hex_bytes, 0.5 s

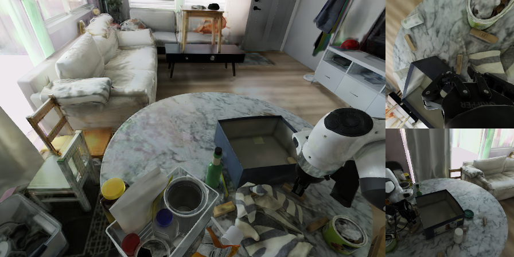R 377 516 366, 23 94 24, -63 33 -70, 46. Camera 585, 3 63 78, 100 -5 0

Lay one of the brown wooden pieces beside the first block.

80A8298838008008007B1
